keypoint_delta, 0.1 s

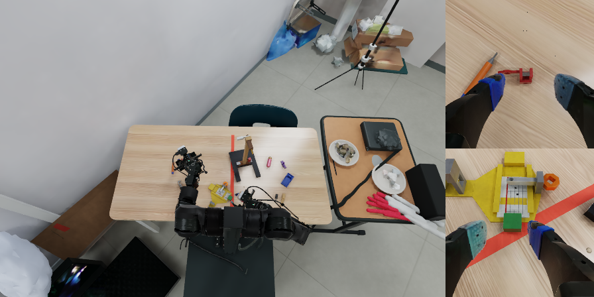R 55 1276 358, -74 50 45, 52 0 85, 38. L -226 1245 585, -42 66 62, 83 1 55, 48. Camera 1328, 0 89 46, 100 0 0

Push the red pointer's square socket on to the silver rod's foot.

R500500500498500496502500504 L499500499505504500498504495
